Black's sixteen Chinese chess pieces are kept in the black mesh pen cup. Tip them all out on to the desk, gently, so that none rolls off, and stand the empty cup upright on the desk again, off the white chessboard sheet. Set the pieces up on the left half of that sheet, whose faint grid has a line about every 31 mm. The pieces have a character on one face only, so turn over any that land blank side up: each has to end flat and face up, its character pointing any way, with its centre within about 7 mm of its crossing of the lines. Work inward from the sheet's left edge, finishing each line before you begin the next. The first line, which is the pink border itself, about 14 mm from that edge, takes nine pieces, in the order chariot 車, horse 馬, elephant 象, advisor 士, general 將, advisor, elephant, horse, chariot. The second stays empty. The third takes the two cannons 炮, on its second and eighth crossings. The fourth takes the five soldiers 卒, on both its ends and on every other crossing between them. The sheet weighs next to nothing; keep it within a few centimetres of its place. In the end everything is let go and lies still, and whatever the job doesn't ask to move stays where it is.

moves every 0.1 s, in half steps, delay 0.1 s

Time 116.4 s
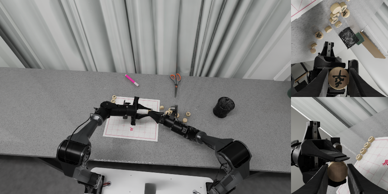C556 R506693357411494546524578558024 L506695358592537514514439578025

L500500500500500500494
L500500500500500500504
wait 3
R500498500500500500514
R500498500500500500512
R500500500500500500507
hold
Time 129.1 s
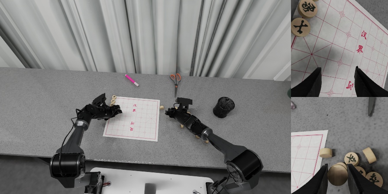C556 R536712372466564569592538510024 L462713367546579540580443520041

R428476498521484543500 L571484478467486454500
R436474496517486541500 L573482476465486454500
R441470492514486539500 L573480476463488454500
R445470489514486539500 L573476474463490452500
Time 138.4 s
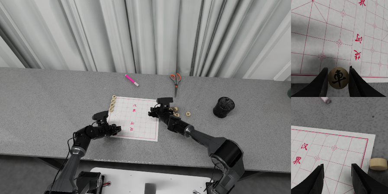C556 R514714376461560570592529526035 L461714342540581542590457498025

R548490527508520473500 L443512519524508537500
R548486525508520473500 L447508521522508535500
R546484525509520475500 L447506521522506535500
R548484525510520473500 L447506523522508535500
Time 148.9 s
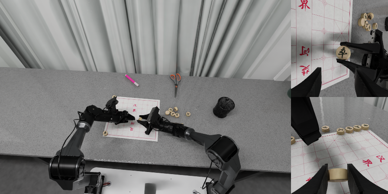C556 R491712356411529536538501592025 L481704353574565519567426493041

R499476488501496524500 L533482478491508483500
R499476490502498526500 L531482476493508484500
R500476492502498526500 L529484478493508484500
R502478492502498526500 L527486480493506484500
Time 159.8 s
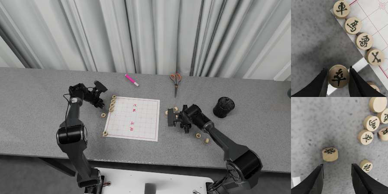C556 R553714353507597524502476597036 L435718386524594525572500430025

R492528504 L500514500
R492524504 L500522502
R492522504 L500524502
R490520505 L500526500
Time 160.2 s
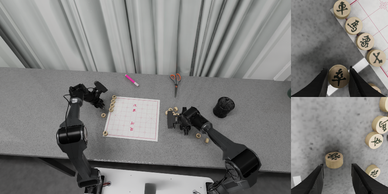C556 R553719352508597524502476597036 L435719386524594526572501430025

R490516505 L500528500
R490516503 L500530500
R492510502 L500526500
R492510502 L500526498
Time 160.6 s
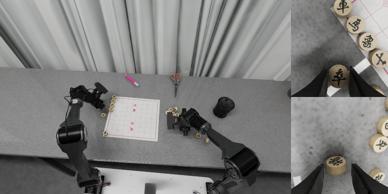C556 R553722353508597524502476597036 L435721386524593527571502430025

R492512502 L500528498
R492512502 L500528498
R492508502 L500526498
R492504504 L500520498
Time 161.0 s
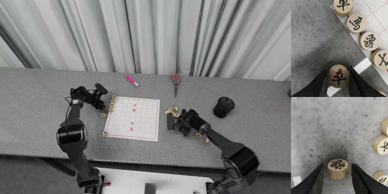C556 R554724352508597524502476597036 L435723386524593527571502430025

R492500504 L500516498
R490500503 L500516498
R490500503 L500516498
R492498502 L500516498
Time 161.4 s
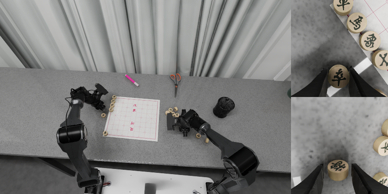C556 R553724353508597524503476597036 L435724386524593527571502430025

R494498502 L500512498
R496500500 L500506498
L500502500
hold
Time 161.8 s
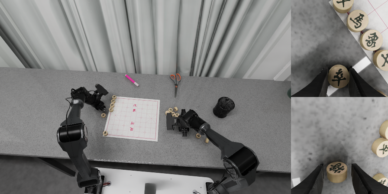C556 R553724353507597525503475597036 L435725386524594525571500430025

hold
R500498500500500500482 L500500500500500502514
R500498500500500500482 L500500500500500502512
R500498500500500500491 L500500500500500500506
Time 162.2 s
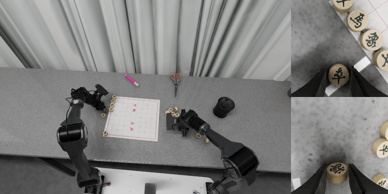C556 R553724353507597525503475597026 L435726386524594525571500430033

R500498500500500500494
R500500500500500500494
R500500500500500500494
R500476500500500500504 L502466498
R502452500 L502430498
R502448500 L502438496
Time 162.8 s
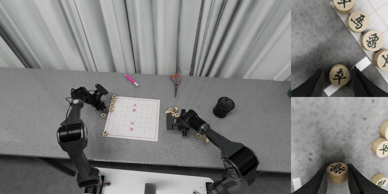C556 R553723353508597524503475597025 L435724387524593526572501430036

R500452498 L502456494
R498462496 L500480494
R498468496 L500488496
R498470496 L500488496
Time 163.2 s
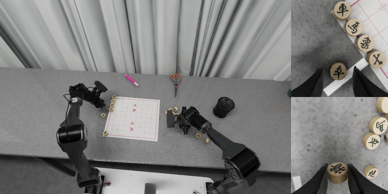C556 R553718353508597525503475597025 L435719386525594525572500430036

R498470496 L500488496
R498470496 L500488496
R498476498 L500492498
R498482498 L500496500
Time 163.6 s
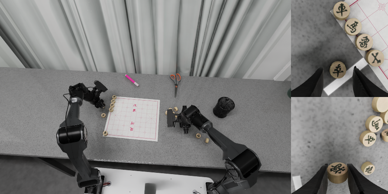C556 R553715353509597525503475597025 L435718386524594525571500430036

R498486498
R498486498
R498486498
R498488498
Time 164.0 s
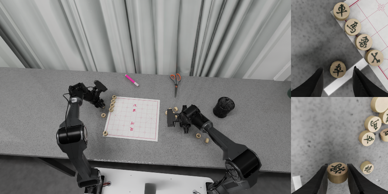C556 R553714353508597525503475597025 L435717386524594525571500430036

R500494498
hold
hold
hold
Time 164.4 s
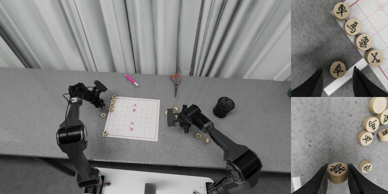C556 R552713353507597525503475597025 L435717386524594525571500430036

hold
R496502502502504504500
R482506505505510514500
R465512510510522527500
R447520515513536545500
R433520518514548559500
R427516520514556569500
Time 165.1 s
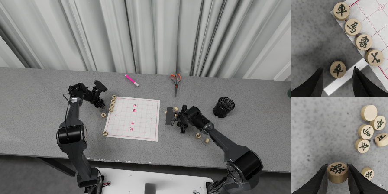C556 R547715354496596529519472594025 L435717386524594525571500430036

R427506524515562575500
R433498526513564577500
R442490528511562575500
R452484527508556570500
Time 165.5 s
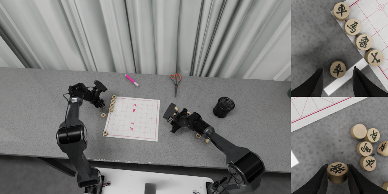C556 R539718357475588540558481579025 L435717386524594525571500430036

R461480524508546560500
R471480520509532544500
R481482515510518527500
R485484513509510515500
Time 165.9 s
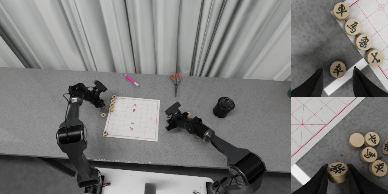C556 R535718359464580548578498562025 L435717386524594525571500430036

R487484511509504511500
R487484511509504509500
R489484511508502508500
R491486509508502508500
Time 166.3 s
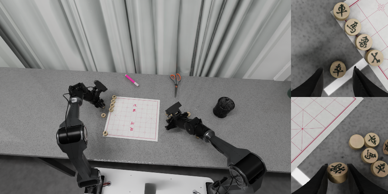C556 R534717359463578550580500560025 L435717386524594525571500430036

R494490506504500504500
R496494504
R498498502
hold
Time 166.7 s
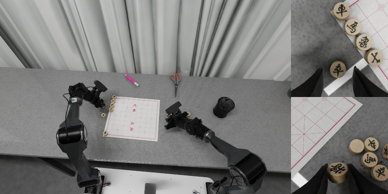C556 R533716360462577552580500559025 L435717386524594525571500430036

hold
hold
hold
hold
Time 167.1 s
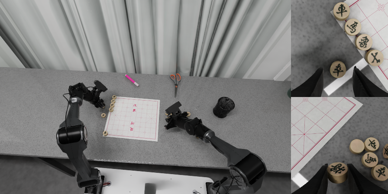C556 R533716360461577552580500559025 L435717386524594525571500430036

R496514502
R494548502
R494562500
R498556496
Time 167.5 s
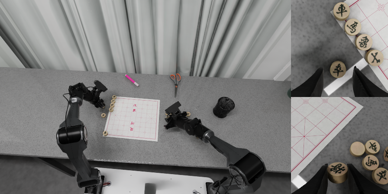C556 R532718361461575553580500560025 L435717386524594525571500430036

R502534496
R502518498
R504516498
R504516496
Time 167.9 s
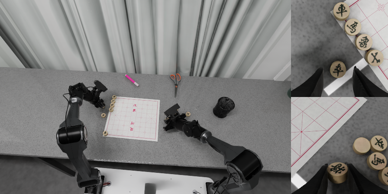C556 R532722361461575553580500560025 L435717386524594525571500430036

R504516496
R504514496
R502508498
R502504498
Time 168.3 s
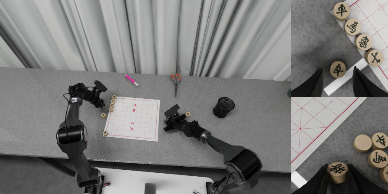C556 R532723360461576552580500560025 L435717386524594525571500430036

hold
R500500500500500500514
R500500500500500500512
R500500500500500500507
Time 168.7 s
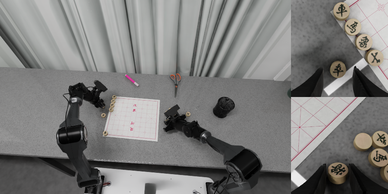C556 R532724360461576552580500560032 L435717386524594525571500430036

hold
hold
hold
R500464500
R502432500
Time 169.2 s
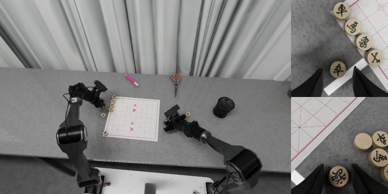C556 R532724360461577551580500560036 L435717386524594525571500430036

R502436500
R500454500
R502476500
R502484500
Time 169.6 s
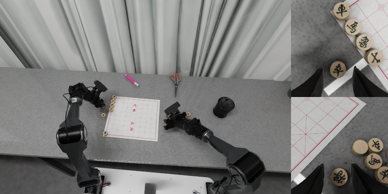C556 R532717360461577551580501560036 L435717386524594525571500430036

R500484502
R500482502
R500486502
R502490500
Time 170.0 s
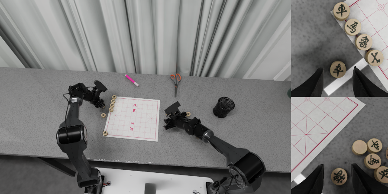C556 R532716360461577551580501560036 L435717386524594525571500430036

hold
hold
hold
hold
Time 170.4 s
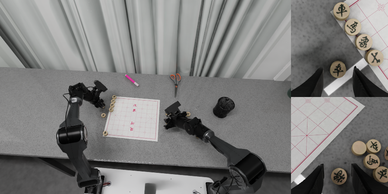C556 R532715360461577551580500560036 L435717386524594525571500430036

R525492509504508504500 L528498504502502500500
R547482515508514506500 L559494510502506502500
R551484515508516506500 L563494512504506502500
R557486515510518505500 L571492516506506502500
R565488514510520505500 L575492515506506500500
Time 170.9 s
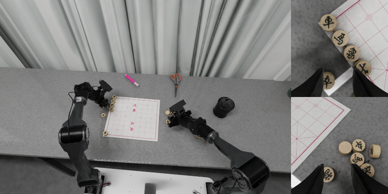C556 R538712362463574557584500555036 L443717386525594524569500428036

R559490512508518506500 L565492514506504500500
R561490510510518505500 L569494512506506500500
R565490510512520505500 L575496511506506500500
R557492509510518505500 L567498512506504500500
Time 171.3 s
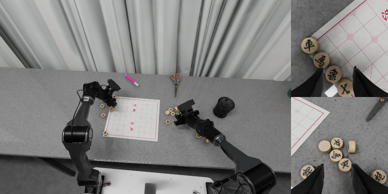C556 R548709363467569564589499546036 L454716387526593525567501425036

R560492506510520505500 L571498510506504500500
R566492506512522505500 L575500507508506500500
R558494504510518505500 L566500506508506500500
R560494502512518503500 L570498504508506498500
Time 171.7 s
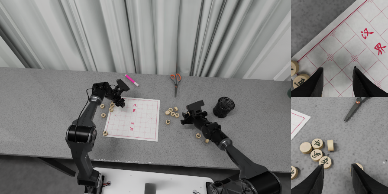C556 R558706364473564572593499536036 L467716387528593525563502423036

R566492500512520503500 L574498502506506498500
R558496500512518503500 L566498502506504498500
R562496498512520503500 L570498500508504498500
R568496496512522503500 L574498498508504498500
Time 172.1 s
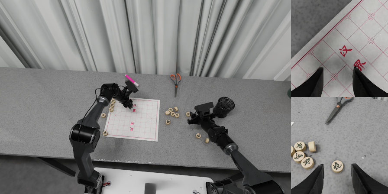C556 R568704363480559578597499526036 L478716385530592524560501420036

R560496496510520503500 L566496498508504498500
R562498494512520503500 L570496494508506498500
R566498492514522503500 L576496491508506498500
R560500492512520503500 L566496494508506498500
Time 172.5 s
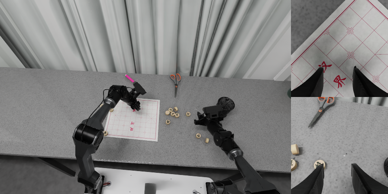C556 R578702362488554583599499515036 L489716383532592524558501418036

R565498488512522501500 L570496490508506496500
R575498481514526501500 L573496486508506496500
R567500484514524499500 L566494490508504496500
R567502480514524499500 L569494486508504496500
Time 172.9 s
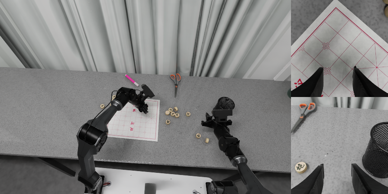C556 R588700358498548588600499502036 L501716378534591522554501416036

R573502476514526499500 L573494482510506493500
R565502478512524499500 L565492484510504493500
R564504472512524499500 L567492480510506493500
R568504468514528497500 L571494476508506494500
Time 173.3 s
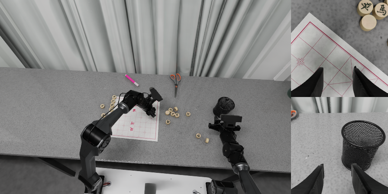C556 R599699353510541590599499489036 L511717373536591521551500414036

R560506470512524499500 L563494480508506494500
R562506468512526497500 L565492478508506494500
R560508464512526497500 L563492476510504493500
R558508464512524497500 L561490476510504493500
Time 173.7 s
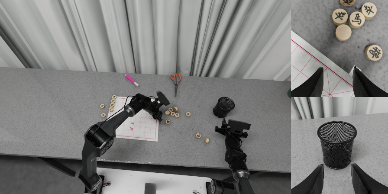C556 R608698347523535591597500476036 L521718367538590519548498412036

R541508479508518498500 L543490489510504493500
R533510484506514498500 L536490494508504494500
R529510484506514496500 L532490496510502493500
R531512482504514496500 L534490494510502493500
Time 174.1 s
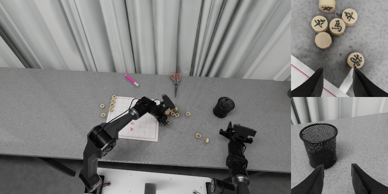C556 R614698342532530590594500467036 L527718363540590518546498411036

R529512484504512498500 L532490494508502494500
R525510488502512498500 L528492496508502496500
R521510491502510498500 L524490501508502496500
R519510491502508496500 L524488501510502495500
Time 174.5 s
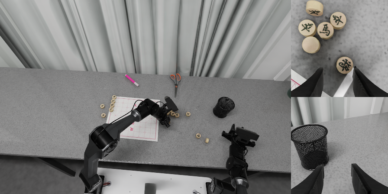C556 R617698339537527589592501461036 L531719360541590517545497411036

R521512491502508498500 L524488501510502493500
R521512491502508498500 L524488501510502493500
R516512497500506498500 L518488505510500495500
R510510501 L515488509508500496500
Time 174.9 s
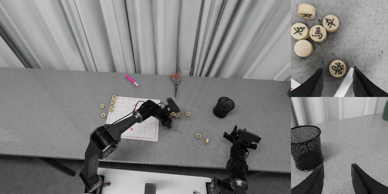C556 R619699337541526588591501458036 L533719358541590517544497410036

R508510504 L511488511510500495500
R508510504 L509486511510500495500
R506510504 L509486511510500495500
R506510504 L509486509510500495500
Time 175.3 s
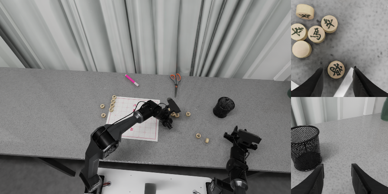C556 R620699337541525587590501457036 L534719358541590518544497410036

R504512504 L508488508508500496500
R504510504 L504490506506500496500
R502508502 L502492504
R500506502 L500494502
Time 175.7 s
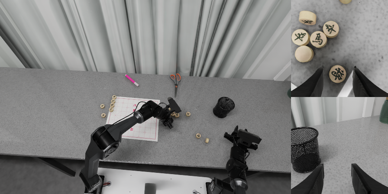C556 R620698337542524587590500456036 L535718359542588520544499410036

L498496500
L498496498
hold
hold
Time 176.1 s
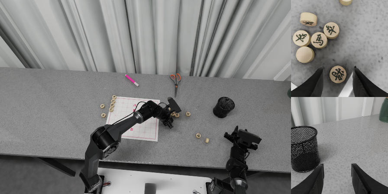C556 R621699337543524587590500456036 L535718359543588521544500410036

hold
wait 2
L502518502
L502546502
L502560502
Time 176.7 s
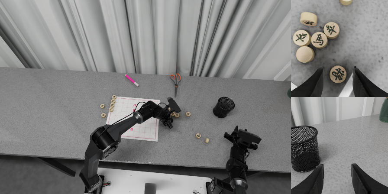C556 R620699337542524587590500456036 L535719359543588521544500410036

L502548500
L502530500
L502516500
L504512500
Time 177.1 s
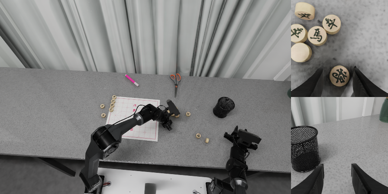C556 R620699337542524587590500456036 L534724359543587522544501410036

L502512500
L502512500
L502510500
L500506500
hold
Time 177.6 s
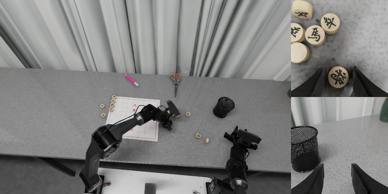C556 R620699337542524587590500456036 L535725359543588521544500410036

hold
hold
L500500502500500500482
L500500502500500500482
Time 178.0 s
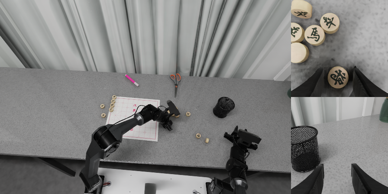C556 R620699337542524587590500456036 L535725359543588521544500410032

L500500500500500500492
L500500500500500500495
L500500500500500500495
L500500500500500500495
L500478500500500500505
L500454500
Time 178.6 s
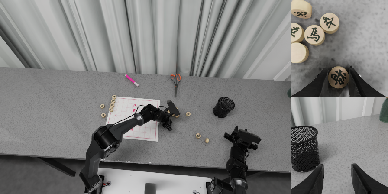C556 R620699337542524587590500456036 L535725359543588521544500410025

L498436498
L494428496
L492444496
L492464496
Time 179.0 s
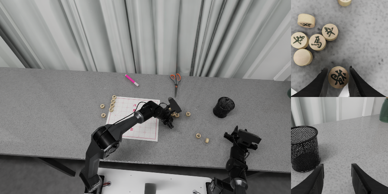C556 R620699337542524587590500456036 L536718359544588520544499410025

L492480496
L492486498
L494486498
L494486498
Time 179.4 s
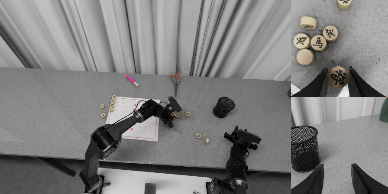C556 R620699337542524587590500456036 L535716359543588520544499410025

L494486498
L496492498
L498496500
hold
